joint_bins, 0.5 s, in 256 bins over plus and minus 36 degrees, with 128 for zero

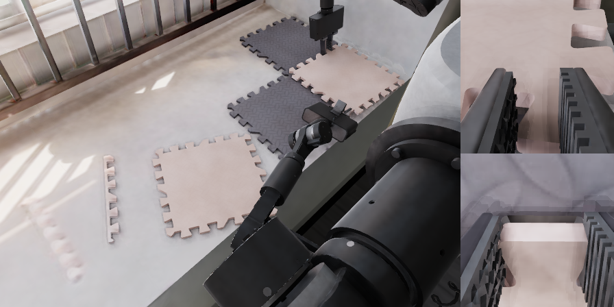R joints -33 62 66 -32 34 101 -8, 606 -563 28, -25 2 -97, -7 -100 0, 25. L joints -104 -115 162 -58 -53 17 49, 356 -331 33, 6 -96 -27, -100 -7 0, 14. Camera -9 509 832, 47 -44 -77, -68 -73 0

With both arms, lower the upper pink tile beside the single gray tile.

129 129 128 132 127 125 127 0 127 128 128 131 122 126 134 0
